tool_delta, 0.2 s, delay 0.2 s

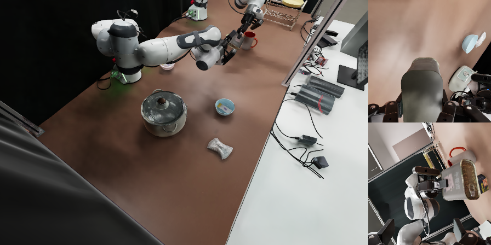R 293 592 1026, 57 0 82, -39 88 27, 88. L 380 678 1151, -48 57 -67, 13 -70 -70, 53. Camera 857, 0 84 54, 100 0 0

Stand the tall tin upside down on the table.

R492514491497499501499 L525490559563542492459
